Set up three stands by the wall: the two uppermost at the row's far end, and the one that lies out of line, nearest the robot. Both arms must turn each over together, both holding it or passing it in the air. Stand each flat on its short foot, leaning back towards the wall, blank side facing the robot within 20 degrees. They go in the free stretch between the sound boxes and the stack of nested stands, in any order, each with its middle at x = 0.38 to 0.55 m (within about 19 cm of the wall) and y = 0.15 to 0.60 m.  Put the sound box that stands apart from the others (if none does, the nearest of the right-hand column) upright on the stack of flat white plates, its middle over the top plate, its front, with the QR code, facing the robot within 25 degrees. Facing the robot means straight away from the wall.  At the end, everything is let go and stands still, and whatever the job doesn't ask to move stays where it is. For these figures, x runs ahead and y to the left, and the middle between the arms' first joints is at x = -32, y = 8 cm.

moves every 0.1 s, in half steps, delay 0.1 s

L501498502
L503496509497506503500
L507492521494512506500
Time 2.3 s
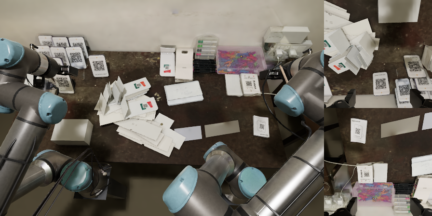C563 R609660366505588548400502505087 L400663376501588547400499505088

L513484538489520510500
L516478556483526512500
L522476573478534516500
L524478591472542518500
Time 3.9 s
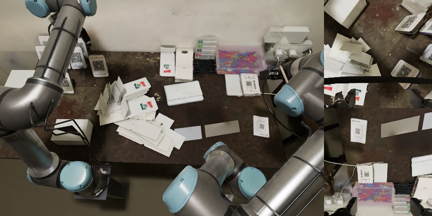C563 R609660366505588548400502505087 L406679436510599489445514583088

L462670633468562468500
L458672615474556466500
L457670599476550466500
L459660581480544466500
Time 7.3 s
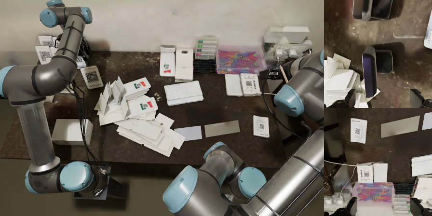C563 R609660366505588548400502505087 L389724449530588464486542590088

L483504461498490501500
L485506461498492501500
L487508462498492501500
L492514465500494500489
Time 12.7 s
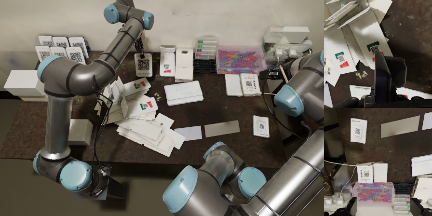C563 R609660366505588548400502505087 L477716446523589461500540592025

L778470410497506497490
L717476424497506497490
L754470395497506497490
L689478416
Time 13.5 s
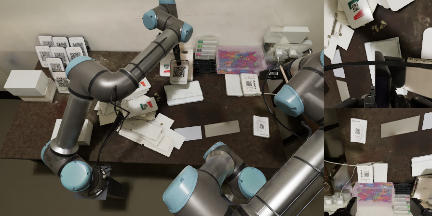C563 R609660366505588548400502505087 L527711426522588459504542591025

L542494475
L522496489
L511498494
L506500498
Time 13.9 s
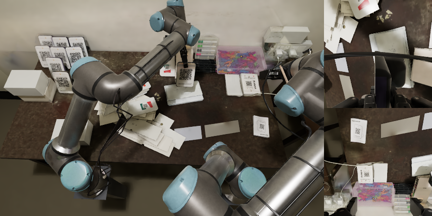C563 R609660366505588548400502505087 L532710423522588458504542591025

hold
hold
hold
hold
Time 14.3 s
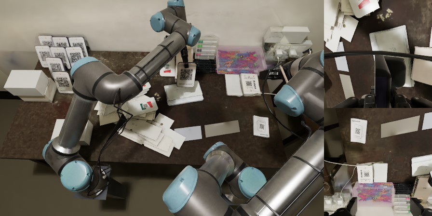C563 R609660366505588548400502505087 L533710423523588459504542591025

hold
L499510498
L499520496
L498530494
L497538492
L497538491
L497538491
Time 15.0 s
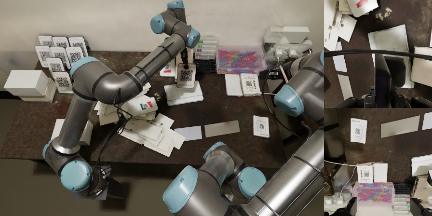C563 R609660366505588548400502505087 L533714423523588459504542591025

L497540491
L497542491
L497542491
L497542491
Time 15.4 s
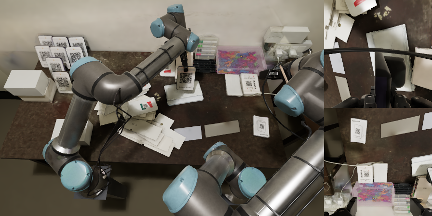C563 R609660366505588548400502505087 L533718422523588459504542591025

L499540490
L499540490
L499540490
L497540491
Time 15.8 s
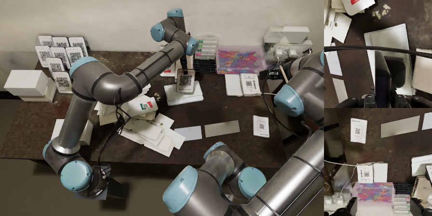C563 R609660366505588548400502505087 L533723421523588459504542591025

L497538492
L497536492
L498532494
L498528494
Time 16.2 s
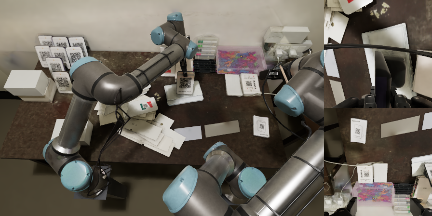C563 R609660366505588548400502505087 L533728421523588459504541591025

L498522494
L498516494
L497512497498502501516
L497508497498502501516
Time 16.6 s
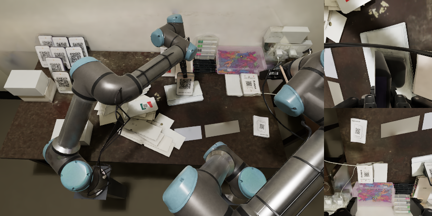C563 R609660366505588548400502505087 L533730421523588459504541591025

L497506497498502501516
L497504497498502501516
L497502499500500500515
hold
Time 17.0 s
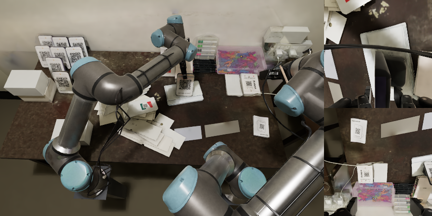C563 R609660366505588548400502505087 L533730420522588458505542591041

L497492505
L496484508
L494476513
L492468515
L494462519
L492462520
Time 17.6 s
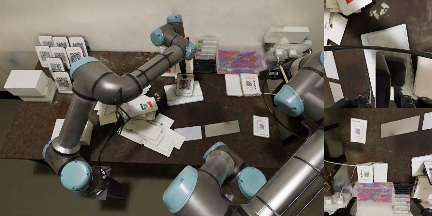C563 R609660366505588548400502505087 L532729421522588458505542590041

L492464520
L492464520
L492464520
L492464520
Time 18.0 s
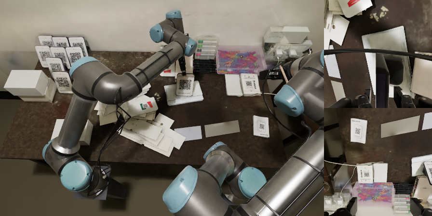C563 R609660366505588548400502505087 L531724423522588458505542591041

L494472515
L496478512
L499486509
L500490506
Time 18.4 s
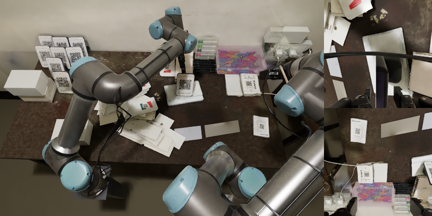C563 R609660366505588548400502505087 L530721424522588458505542591041

L499494504
L499496504
L499496504
hold
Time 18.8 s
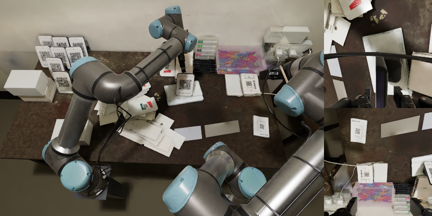C563 R609660366505588548400502505087 L530721425522588458505542591041

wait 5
L497500499
L489492499501504496500
L477480501503508489500
L458466501506512481500
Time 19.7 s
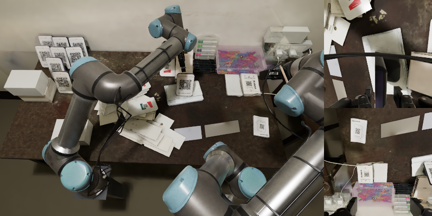C563 R609660366505588548400502505087 L530720425523588458505542591041

L439450499512516473500
L421438497516522465500
L403428492522526459500
L384418486527530453500
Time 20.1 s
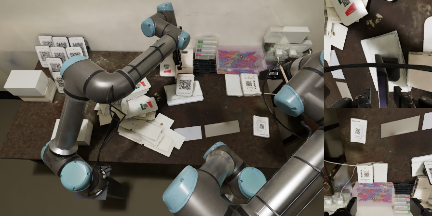C563 R609660366505588548400502505087 L522714426530587461517535592041

L367414474534534449500
L353410462539536447500
L341412447547540444500
L334414431553542443500
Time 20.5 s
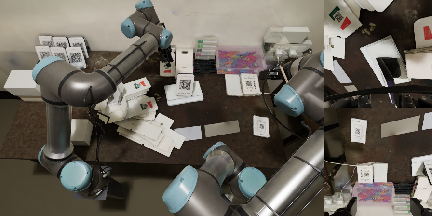C563 R609660366505588548400502505087 L506703423544584468536517592041

L327422416559544443500
L325430398566544444500
L324440383571544447500
L329452367576544450500
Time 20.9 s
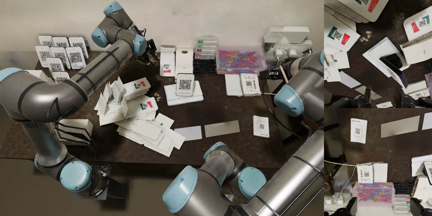C563 R609660366505588548400502505087 L486694413558578479552484584041

L336464354579544453500
L345478345583542458500
L355492337584540462500
L369504335584536468500
